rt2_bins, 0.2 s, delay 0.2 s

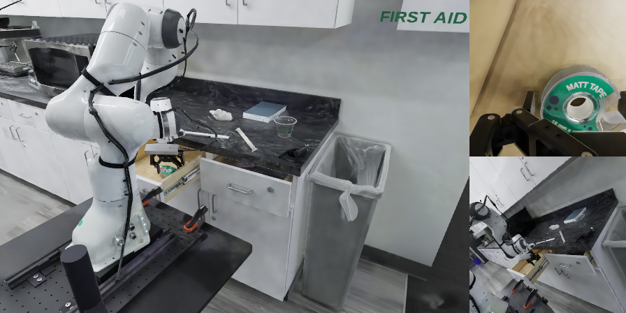R 436 264 -141, 0 0 -100, -49 87 0, 83. Camera -385 -612 553, 75 48 -46, 54 -84 0

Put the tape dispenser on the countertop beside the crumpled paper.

0 128 128 127 128 128 128 136
